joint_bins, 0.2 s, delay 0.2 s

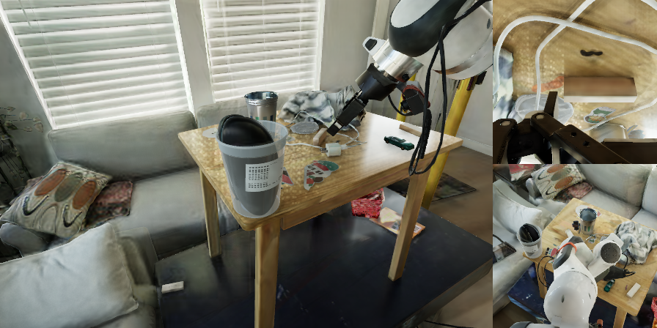R joints -4 -21 12 -154 45 164 -53, 506 49 45, 54 21 -82, -36 93 0, 88. Camera 163 590 284, 70 -53 -48, -63 -78 -7

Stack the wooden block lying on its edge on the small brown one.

127 128 129 128 128 128 128 254
